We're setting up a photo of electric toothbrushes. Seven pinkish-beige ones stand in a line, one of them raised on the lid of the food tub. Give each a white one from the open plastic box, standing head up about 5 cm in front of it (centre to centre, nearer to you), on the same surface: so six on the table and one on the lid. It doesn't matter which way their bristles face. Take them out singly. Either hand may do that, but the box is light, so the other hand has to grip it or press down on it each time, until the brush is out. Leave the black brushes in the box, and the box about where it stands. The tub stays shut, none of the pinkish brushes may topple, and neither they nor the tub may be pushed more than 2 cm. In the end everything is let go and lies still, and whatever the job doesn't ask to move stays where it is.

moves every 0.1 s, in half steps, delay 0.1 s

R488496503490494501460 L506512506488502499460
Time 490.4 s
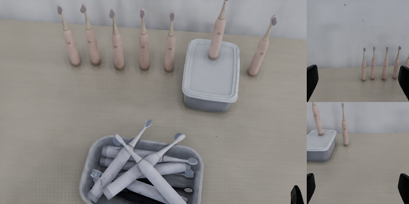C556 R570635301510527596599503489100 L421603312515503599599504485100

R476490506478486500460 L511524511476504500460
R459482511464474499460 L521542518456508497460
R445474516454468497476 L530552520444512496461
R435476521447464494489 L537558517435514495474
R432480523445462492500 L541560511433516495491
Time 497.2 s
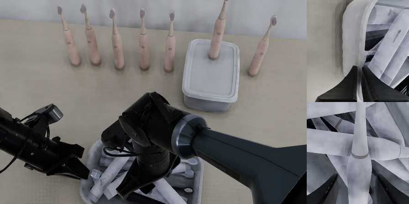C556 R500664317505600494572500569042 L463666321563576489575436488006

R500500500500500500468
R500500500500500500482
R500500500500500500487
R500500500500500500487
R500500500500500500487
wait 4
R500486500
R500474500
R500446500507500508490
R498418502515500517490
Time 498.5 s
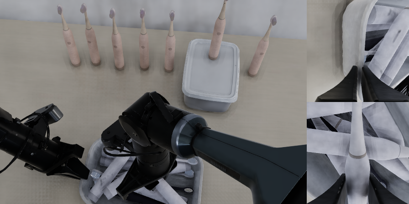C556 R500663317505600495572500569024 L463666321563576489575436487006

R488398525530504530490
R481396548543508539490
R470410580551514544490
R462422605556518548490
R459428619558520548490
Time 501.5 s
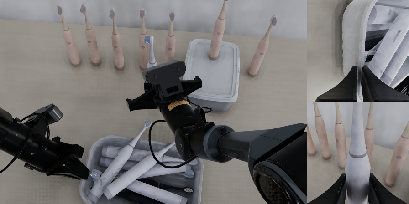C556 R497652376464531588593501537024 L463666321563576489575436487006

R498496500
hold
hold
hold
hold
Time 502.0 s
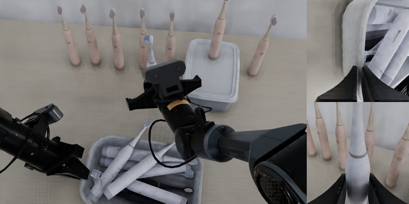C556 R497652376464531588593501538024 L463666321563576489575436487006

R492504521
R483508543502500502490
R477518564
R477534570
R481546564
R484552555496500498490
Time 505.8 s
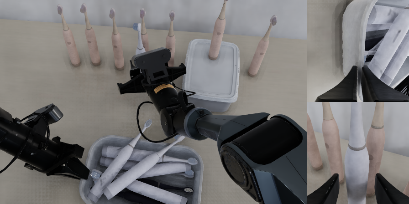C556 R491662393464530588593502537042 L463666321563576489575436487006

R520460442
R521440430483502517500
R516430421464504529500
R510434417447508536500
R508446415439510539500
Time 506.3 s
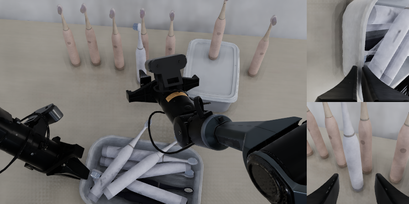C556 R497655380463540584593515533042 L463666321563576489575436487006

R511462409434512535500
R515470405430516533500
R515478403430518529500
R515484401430522527500
R513492405430526523500
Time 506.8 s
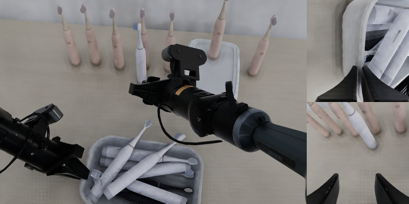C556 R499647361459565564588547509042 L463666321563576489575436487006

R509498407429528519500
R502502416433528515500
R494502422435530513500
R485506429434532509500
R477512434434532505500
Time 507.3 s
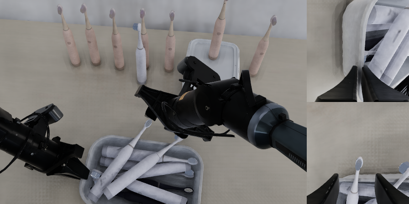C556 R501649343462586535579550465042 L463666321563576489575436487006

R469520436434532501500
R467528436432534497500
R471524440437532493500
R474518442443530492500
R480510451455522491500
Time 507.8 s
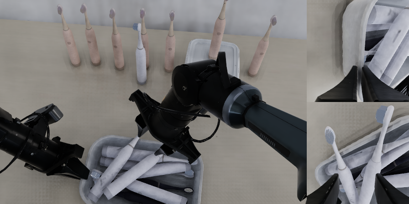C556 R497654332469595503567524429042 L463666321563576489575436487006

R483504461465518493500
R488500475480510497500
R491496485490504499500
R491494491
R491494493
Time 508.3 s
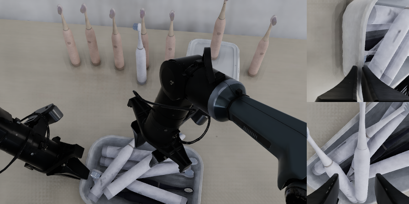C556 R496656327472596491559510420042 L463666321563576489575436487006

R491496493
R491496493
R494496494
R496496496
R496498498
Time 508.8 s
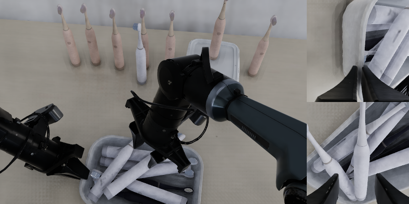C556 R495655327472596490560509421042 L463666321563576489575436487006

hold
hold
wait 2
R496512494494500498494
R493526486490498495494
R491542485489498493500
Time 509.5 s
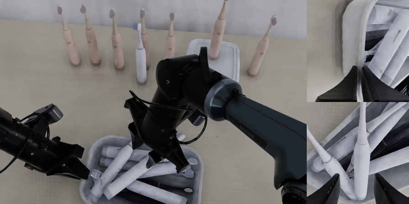C556 R494656326473595488560507420038 L463666321563576489575436487006

R489550485489498493500
R489550489494498496500
R490546495
R492534499
R494526498
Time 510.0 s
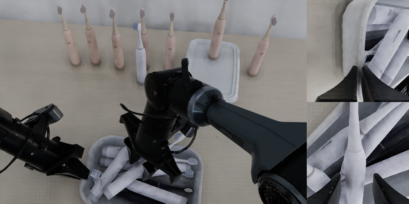C556 R492665323477595481561499421036 L463666321563576489575436487006

R498516498
R502510498
R502508500
R502508500
R502508500
R502506500
R502506498
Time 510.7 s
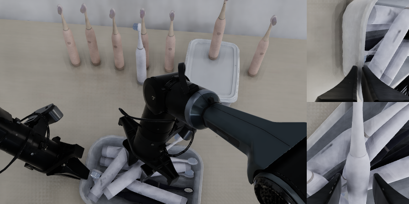C556 R491667323476595482561500421036 L463666321563576489575436487006

R502504498
hold
hold
hold
hold
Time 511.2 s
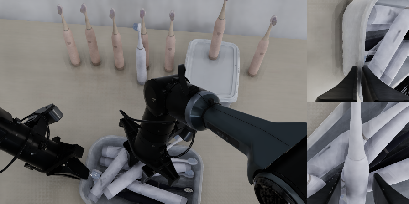C556 R492668323476595482561500421036 L463666321563576489575436487006

R500498500500500500474
R500500500500500500474
R500498500500500500487
R500498502500500500487
R500500500500500500487
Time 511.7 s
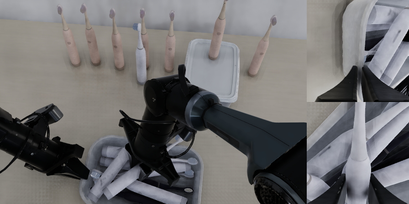C556 R492668323476595482561500421024 L463666321563576489575436487006

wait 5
R500486502
R500472502
R500444500502502502490
R500418500506502504490
R528406528529500510490
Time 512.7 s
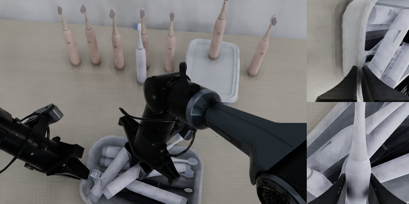C556 R491664323475595482561501421024 L463666321563576489575436487006

R556406556551496514490
R590426578565490511490
R613444594575486504490
R627456591576480494490
R631458587577478488490
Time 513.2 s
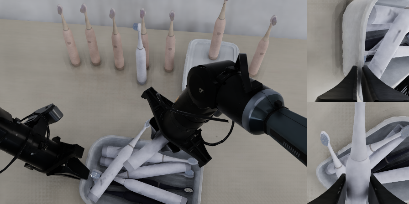C556 R505649333468594514564532430024 L463666321563576489575436487006

R628462583577478478490
R624464583576478472490
R620468581574480466490
R618468581573480460490
R612470582571480455490
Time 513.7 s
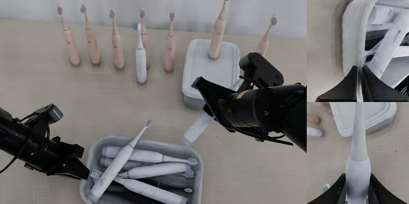C556 R530645348476581553578549461024 L463666321563576489575436487006

R608468580569480451490
R602468577568482445490
R600472575566482443490
R593486565560486439490
R589494558556488442490
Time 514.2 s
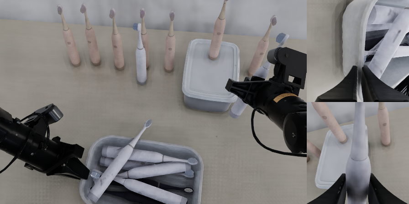C556 R552642363491557582595529491024 L463666321563576489575436487006

R568508545546490448490
R551520536537492459490
R528526524524494474490
R513530517517496485490
R505514512512498493490
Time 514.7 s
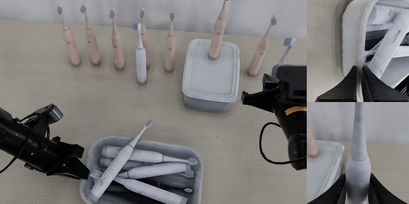C556 R564649370499538592600503500024 L463666321563576489575436487006

R503500508508498495490
R502490506506498498490
R502488506506498498490
R502488506506498498490
R502488506506498500490
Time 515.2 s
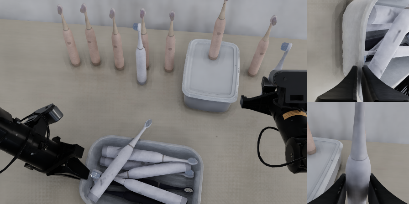C556 R564651370499537593600501500024 L463666321563576489575436487006

R500490504
R500494504
R500496502
hold
hold
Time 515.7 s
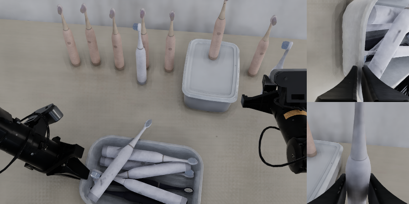C556 R564650371499535594600500501024 L463666321563576489575436487006

R500504526
R502510550
R503520566
R503528568
R501536562
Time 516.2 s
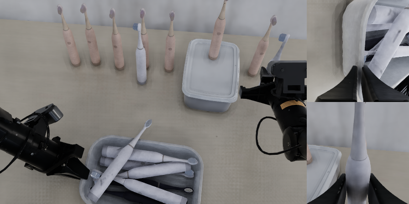C556 R564652379499533594600500501024 L463666321563576489575436487006

R500542556
R501540540
R500536528
R499526514
R499518508
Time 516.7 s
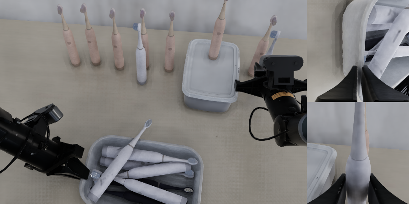C556 R565660388499535594600500501024 L463666321563576489575436487006

R498508506
R498506502
R498506500
R500508500
R500508500
R500506500
R500506500
R500506498
R500506498
R500506498
R500506498
R500506498
R498506498
R500504498500500500519 L500500500500500500525
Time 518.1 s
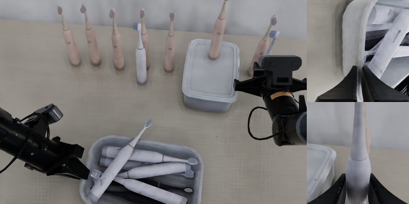C556 R565661389499533594600500501024 L463666321563576489575436487006

R500504498500500500519 L500500500500500500525
R498504500500500500513 L500500500500500500514
R498496500
R500492500
R500492502
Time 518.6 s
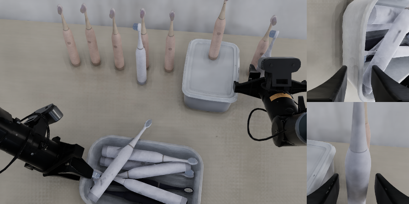C556 R565663389499535594600500501041 L463666321563576489575436488030

R500494500
R499490490 L494492500
R501488480 L486484503
R503480454500502500500 L478462502500506504500
R505472435498504500500 L472444502500512506500
R513478427478508504500 L490442499499528520500
R523490430462514507500 L508452495499540534500
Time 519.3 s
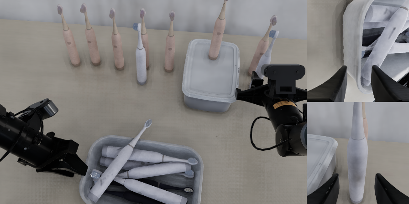C556 R565660381499538593600501500041 L461662322561578487577438485030

R521504432449516512500 L524464498503546546500
R515516431441516516500 L532472502510544551500
R502516424439514521500 L539478515518538555500
R492508422441512522500 L546480525526532554500
R476496414442508526500 L552486530534524548500
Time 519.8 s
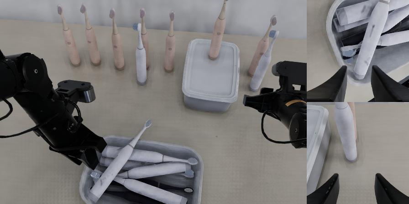C556 R567661366502568574599507490041 L468655324528594480584466457030

R465490404442504528500 L555490532537518539500
R446488390440498535500 L548496529532512528500
R431486379441490538500 L540496525527510518500
R414488374447484542500 L523496518517504511500
R402490373451478546500 L509494513510502505500
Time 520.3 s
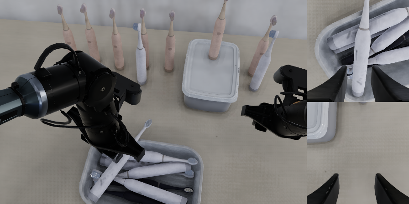C556 R557659345485590540596523483041 L479654327505600497582494443030

R393500380460476551500 L503494512506500502500
R387512380466474555500 L501494510
R394514396476480554500 L501494510
R403512413484484551500 L501494508
R427504437491490541500 L501496508
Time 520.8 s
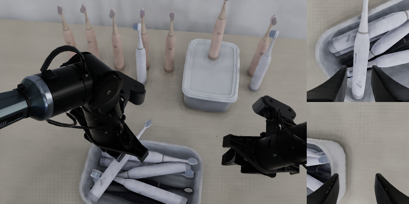C556 R537660323451586514585551486042 L479654328503600499582497442030

R445498456496494532500 L502498504
R466498474497496520500 L502498502
R481498485499496512500
R489498489498496506500
R491498489496498504500
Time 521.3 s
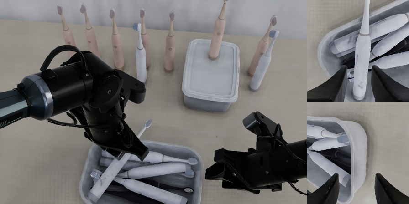C556 R530660317438578512577563488042 L479654329503600500582497442030

R491500489496498504500
R493500488496498504500
R495500490
R496498494
hold
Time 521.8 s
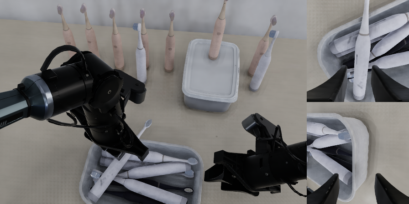C556 R529660316437577511576564488042 L480654329503600500582497442030

hold
hold
hold
R488512505500500500484
R477524510500500500484
R469534512500500500492
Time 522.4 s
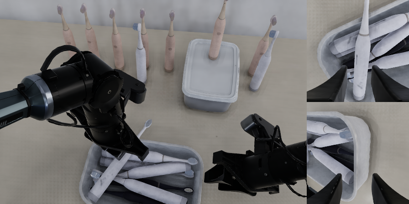C556 R527661315436576510575565488031 L480654329503600500582497442030

R469538514
R477534512
R483530509
R492520507
R498512504
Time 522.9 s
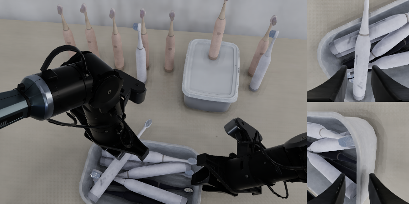C556 R522667317435576509575565487026 L480654329503600500582497442030

R502506504
R502506502
R502506502
R502506502
R502504502
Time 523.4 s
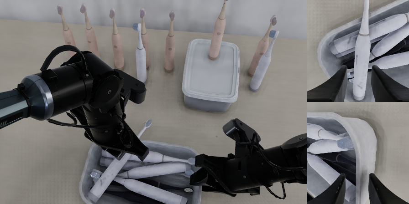C556 R521667317436576510575565487026 L480654329503600500582497442030

hold
hold
hold
R500500500500500500495 L504514498496500504512
R500500500500500500495 L508528493491500511512
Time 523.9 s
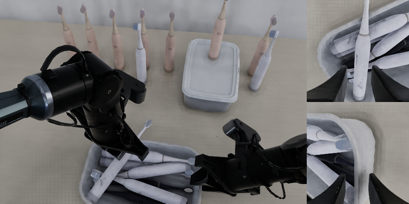C556 R522668317436576510575564488025 L480654329503600500582497442033

R500500500500500500492 L507546491489500513506
R500500500500500500492 L501556490487502515500
R500500500500500500492 L493556488489500511500
R500500500500500500493 L493552490493500509500
R500500500500500500495 L494540494
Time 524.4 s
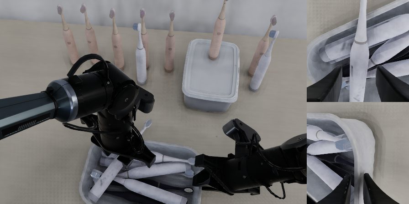C556 R522668317436576510575564488012 L481663328497600495581499442042

R500500500500500500495 L494532494
R500500500500500500495 L494522494
R500500500500500500495 L494514494
R500500500500500500495 L494510494
R500500500500500500495 L493508492
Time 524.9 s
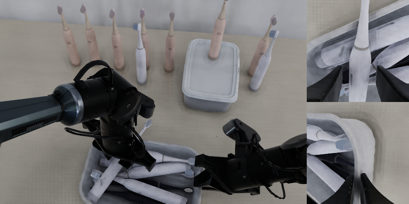C556 R521668317436576510575564488006 L481666328497600494581499442042

R500500500500500500506 L493508492
L494508494
L496504496
hold
hold
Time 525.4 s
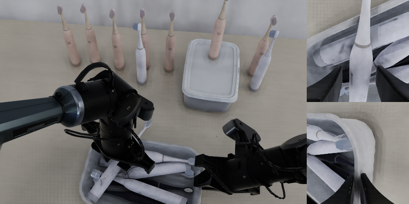C556 R521668317436576510575564488006 L481667327495600493581500442042

hold
L500500500500500500468
L500500500500500500468
L500500500500500500483
L500500500500500500488
L500500500500500500488
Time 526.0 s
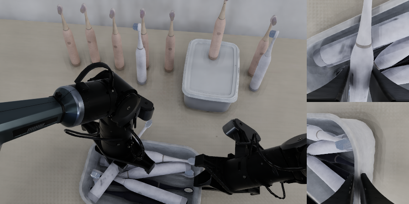C556 R521668317436576510575564488006 L481667327495600493581500442023

L500500500500500500488
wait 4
L500486500
L498474500
L500446500504500496490
L502418502507500491490
L535410515516504469490
L566416527520508448490
L589426544525510436490
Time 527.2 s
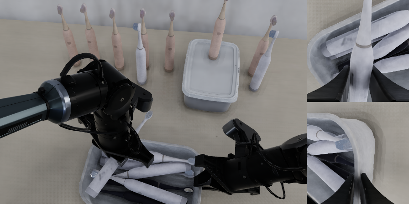C556 R521668317436576510575564488006 L483658328502600498581497441023

L600432555529510430490
L596430571533506433490
L590422584539502435490
L581416596546492438490
L574414605550486442490
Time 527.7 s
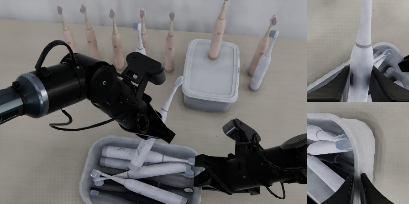C556 R521668317436576510575564488006 L501647339545588515571476434023

L560418612554476450490
L549424615557470456490
L530446610556460466490
L520462601554456474490
L504480582551450484490
